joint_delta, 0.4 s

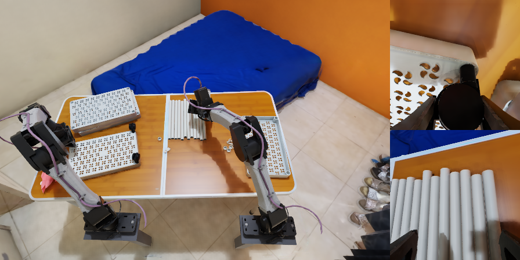R joints 29 140 108 -14 6 30, 560 -25 68, 65 24 -72, 4 -96 -29, 70. L joints 40 128 103 -65 8 -79, 343 569 68, 9 -11 -99, 87 50 2, 37. Camera -137 -37 947, 53 2 -85, 2 -100 -1

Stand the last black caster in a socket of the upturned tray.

R500500500500500500499 L547541537445639569463
